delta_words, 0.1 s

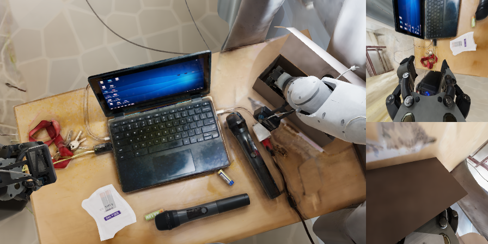R 258 1069 394, -16 84 51, -75 -44 49, 22. L -289 828 125, 42 79 45, 25 38 -89, 62. Camera 1104, 0 97 25, 100 0 0

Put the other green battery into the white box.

R left 1 up 1 away 2 open 3 L right 0 tipaway 0 close 1
